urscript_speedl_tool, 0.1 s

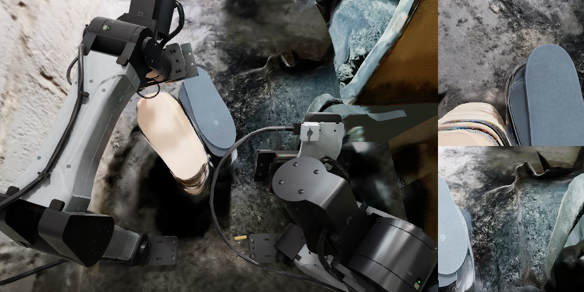R 133 416 146, -1 55 83, 100 0 1, 98. L -116 488 341, 0 89 46, 97 -12 23, 98. Camera 717, 1 95 32, 100 -1 0

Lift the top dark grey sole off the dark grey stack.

speedl(in_tool([0.000, 0.000, 0.000, 0.00, 0.00, 0.00]), a=5) # right
rq_move(0) # right
speedl(in_tool([-0.009, 0.074, 0.107, 0.17, -0.15, -0.05]), a=5) # left
rq_move(0) # left
